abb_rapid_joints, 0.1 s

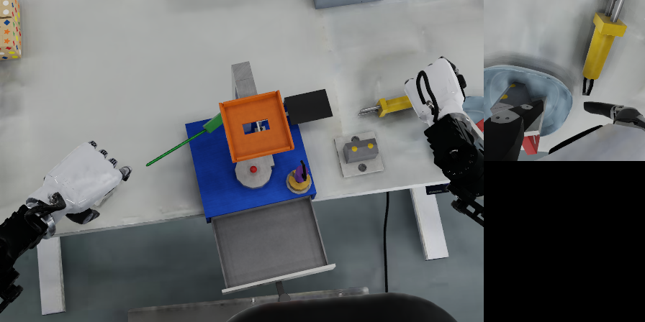R joints 57 -30 -3 63 -119 5 -24, 508 -307 72, 12 -24 -96, 94 35 3, 39, tips -15 115 193, -15 180 201, -26 128 150, -48 134 144, -69 139 137. L joints -30 51 -25 -90 130 6 -4, 374 233 90, -11 -31 -94, 74 -66 13, 64, tips 57 113 194, 59 198 201, 60 136 146, 80 139 136, 101 145 128. Camera 95 35 1181, 29 -1 -96, -5 -100 0
T_ROB_R: MoveAbsJ [57.0,-30.1,-3.2,63.4,-119.2,5.3,-23.5], vmax, fine, tool0;
T_ROB_R: g_MoveTo 39.4;
T_ROB_R: Set_thumb [-14.9,114.7,192.7];
T_ROB_R: Set_index [-15.5,179.7,200.9];
T_ROB_R: Set_middle [-26.3,127.7,149.8];
T_ROB_R: Set_ring [-47.8,134.2,143.6];
T_ROB_R: Set_little [-68.8,139.5,137.5];
T_ROB_L: MoveAbsJ [-30.2,51.2,-24.6,-90.0,129.8,5.8,-4.4], vmax, fine, tool0;
T_ROB_L: g_MoveTo 64.4;
T_ROB_L: Set_thumb [57.1,113.4,193.8];
T_ROB_L: Set_index [58.7,197.8,201.3];
T_ROB_L: Set_middle [59.8,135.5,146.3];
T_ROB_L: Set_ring [79.8,139.4,136.4];
T_ROB_L: Set_little [100.7,144.7,128.5];

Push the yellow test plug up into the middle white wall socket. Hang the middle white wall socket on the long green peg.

T_ROB_R: MoveAbsJ [56.8,-27.5,-2.0,59.2,-117.4,4.9,-21.9], vmax, fine, tool0;
T_ROB_R: g_MoveTo 37.9;
T_ROB_R: Set_thumb [-14.9,115.2,192.7];
T_ROB_R: Set_index [-15.5,179.3,200.9];
T_ROB_L: MoveAbsJ [-33.9,50.2,-21.3,-87.1,129.0,5.1,-4.2], vmax, fine, tool0;
T_ROB_L: g_MoveTo 69.5;
T_ROB_L: Set_thumb [57.2,114.1,193.8];
T_ROB_L: Set_index [58.7,197.3,201.3];
